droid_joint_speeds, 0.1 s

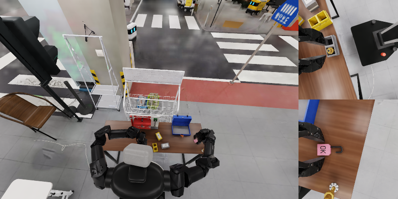R joints -32 -54 23 -45 -141 39 -73, 412 -580 56, 0 0 -100, -97 -25 0, 44. L joints -68 30 -89 -111 -25 -27 -88, 303 13 144, 0 0 -100, 31 95 0, 27. Camera -45 -56 1357, 62 2 -79, 5 -100 1

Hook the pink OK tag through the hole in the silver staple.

[0.03, -0.01, -0.01, -0.03, -0.02, -0.03, 0.00, 1.00, 0.00, 0.00, 0.00, 0.00, 0.00, 0.00, 0.00, 0.72]
